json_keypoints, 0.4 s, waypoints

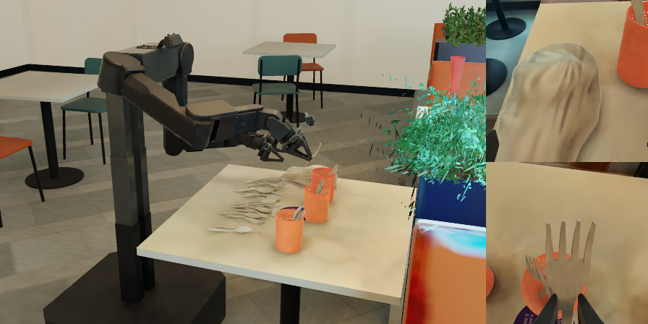R 611 -51 229, 71 11 -70, 17 -99 1, 13. L 440 251 117, 92 5 -38, 4 -100 -2, 99. Camera 1003 -1722 833, -33 88 -34, 94 35 0
{"right": {"points": [525.3, -64.0, 312.9, 607.8, -34.5, 229.2, 613.3, -67.0, 229.7]}, "left": {"points": [328.8, 244.6, 162.4, 442.2, 191.2, 115.4, 437.0, 310.0, 118.3]}}

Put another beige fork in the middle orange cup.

{"right": {"points": [548.4, -41.5, 275.7, 642.4, -14.4, 204.8, 646.3, -41.8, 205.0]}}
